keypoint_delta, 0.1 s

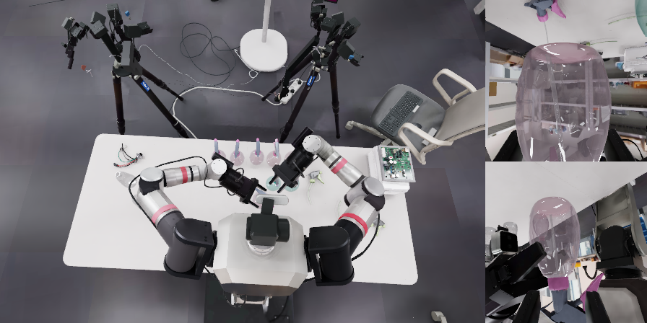R 142 1055 250, -58 56 -59, 63 -13 -76, 38. L 77 1113 213, 81 42 -41, 45 0 89, 69. Camera 1386, 0 95 32, 100 0 0

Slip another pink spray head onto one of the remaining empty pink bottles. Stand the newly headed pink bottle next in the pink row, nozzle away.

R511504494510525520506517507 L500500500482500464518500536
